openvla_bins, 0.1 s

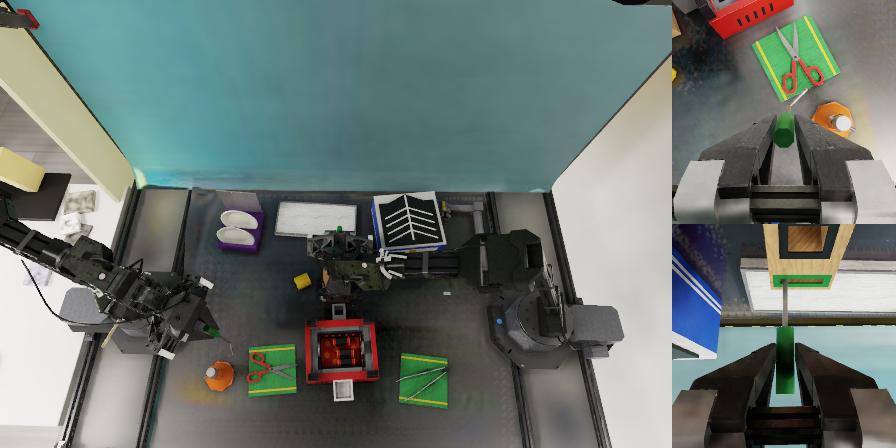R 9 28 1019, 3 -27 96, -100 -3 2, 12. L -249 212 808, 53 55 64, -37 83 -41, 12. Camera 1034, 1 -44 -90

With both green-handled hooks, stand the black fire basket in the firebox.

128 129 129 128 128 128 0 128 128 128 128 128 128 0
